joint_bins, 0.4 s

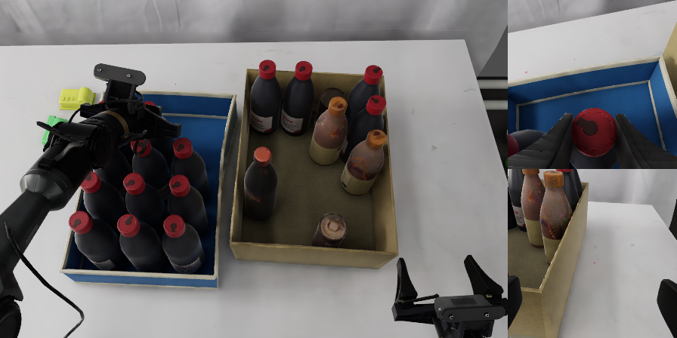R joints 4 2 1 -5 19 4, 180 -294 166, 97 2 -26, 3 -100 2, 100. L joints -13 98 -70 -6 21 5, 459 171 197, 71 -19 -68, -27 -96 -1, 30. Camera -3 0 865, 46 -2 -89, -2 -100 1

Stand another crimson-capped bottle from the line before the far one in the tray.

128 140 118 128 133 128 153 128 127 129 128 128 128 138
